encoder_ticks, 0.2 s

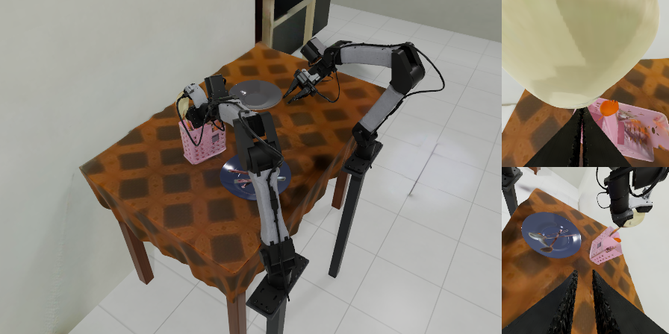R joints -8 69 54 -47 -58 -93, 276 -204 220, 38 80 -46, 85 -10 52, 23. L joints -35 119 100 -17 -28 -16, 520 41 196, 85 -4 -53, -7 -100 -4, 3. Camera -258 837 983, 40 -61 -68, -84 -55 0
1955,2829,2666,1516,1388,986,23,1650,3399,3183,1853,1733,1866,3

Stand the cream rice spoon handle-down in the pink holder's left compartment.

1955,2829,2666,1516,1388,986,24,1645,3433,3198,1856,1735,1865,0
